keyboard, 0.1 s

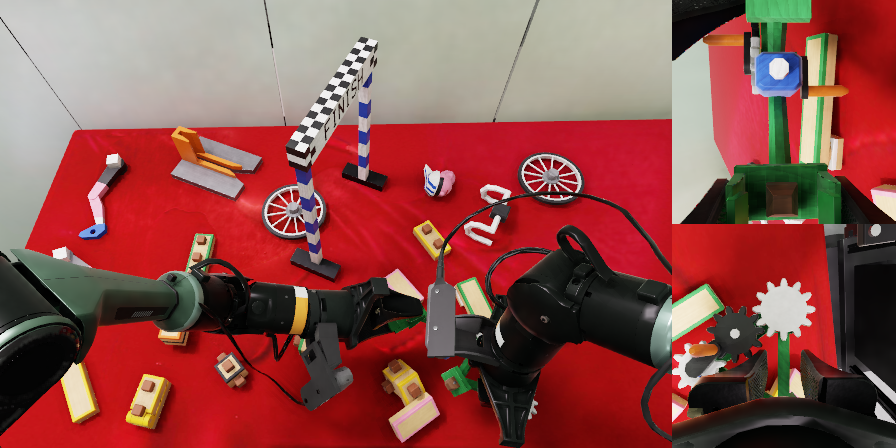R 164 591 128, -2 99 -13, -16 -13 -98, 26. L 64 571 213, 91 39 13, -39 92 -4, 42. Camera 693, -3 85 52, 100 4 0

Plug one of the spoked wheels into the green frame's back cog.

R> r4 w1 L> a1 r1 x42
